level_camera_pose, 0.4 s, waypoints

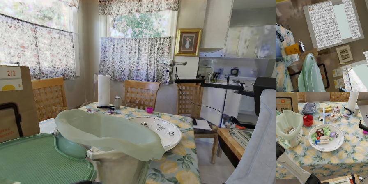R -112 178 103, -99 -14 -1, 14 -96 24, 72. Camera 405, 1 22 98, 100 -5 0
R472544276401486499514404524072

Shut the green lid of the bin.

R474526280408460501534424555074
